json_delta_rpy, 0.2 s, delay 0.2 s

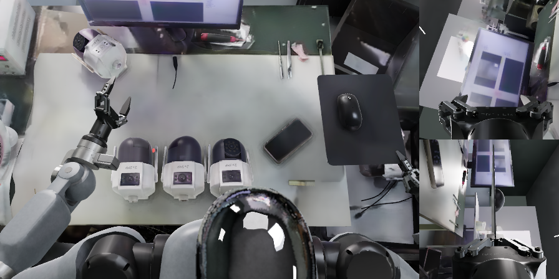R 308 -485 214, 90 44 0, 0 0 100, 2. L 479 295 288, 94 -33 -7, -15 -23 -96, 101. Camera -15 49 1288, 32 0 -95, 1 -100 0

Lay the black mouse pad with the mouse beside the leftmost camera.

{"right": {"grip": 0.00}, "left": {"position": {"x": -6.3, "y": -4.6, "z": -8.4}, "rotation": {"roll": 2.9, "pitch": -1.4, "yaw": 1.1}, "grip": 1.00}}
